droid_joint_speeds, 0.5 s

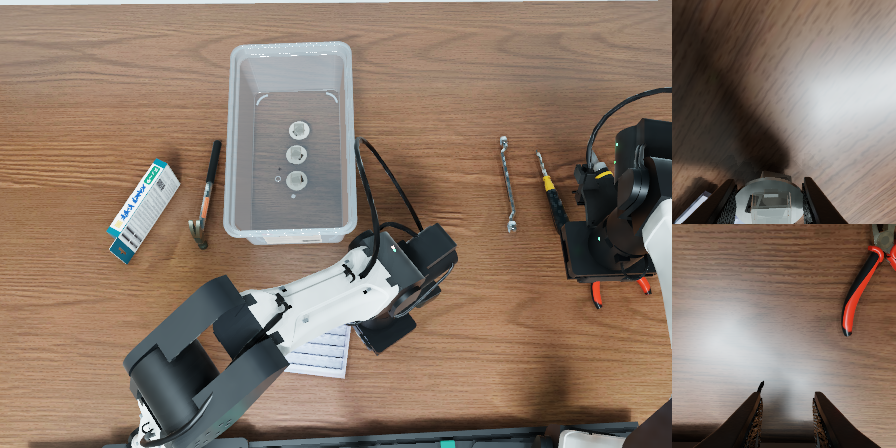R joints -9 86 68 -73 0 -12, 245 -290 142, -2 1 -100, 4 -100 -1, 25. L joints -56 114 71 -52 1 2, 196 -17 25, -5 4 -100, -82 -57 2, 32. Camera 24 4 926, 34 3 -94, 0 -100 -3

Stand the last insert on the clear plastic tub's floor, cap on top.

[0.00, 0.00, 0.00, 0.00, 0.00, 0.00, 0.75, 0.25, -0.11, 0.58, -0.68, -0.03, -0.20, 0.72]
